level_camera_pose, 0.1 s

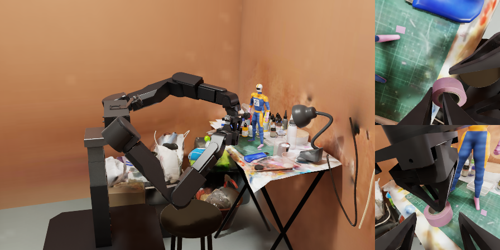R 222 684 1735, 45 20 87, 89 0 -46, 59. L 242 687 1766, 17 97 -20, -74 0 -67, 13. Base. Camera 771, 0 34 94, 100 0 0
R555671684545520587589500454059 L560672691517597480426500433013 B500500500

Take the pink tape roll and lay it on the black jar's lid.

R556671685545520587589500454060 L560672691517597480426499433000
